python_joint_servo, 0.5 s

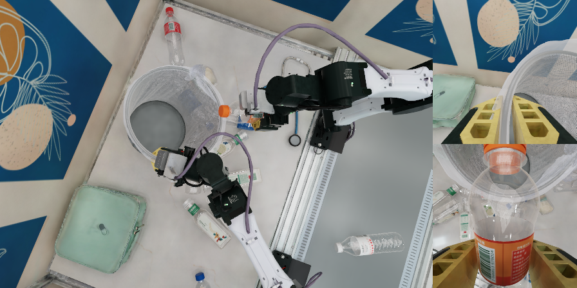R joints 24 76 92 -71 1 1, 284 -170 300, 51 23 -83, 41 -91 0, 54. L joints -41 108 94 -2 -43 -17, 487 35 314, 98 6 -20, 8 -99 10, 12. Camera 325 17 985, 4 -10 -99, -94 -35 0
right.servo_j([0.428, 1.333, 1.614, -1.245, 0.010, 0.022])
right.gripper.move(0.054)
left.servo_j([-0.715, 1.893, 1.647, -0.031, -0.748, -0.298])
left.gripper.move(0.012)

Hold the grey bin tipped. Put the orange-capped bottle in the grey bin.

right.servo_j([0.420, 1.328, 1.646, -1.233, 0.005, 0.005])
right.gripper.move(0.043)
left.servo_j([-0.724, 1.863, 1.606, -0.030, -0.747, -0.272])
left.gripper.move(0.000)
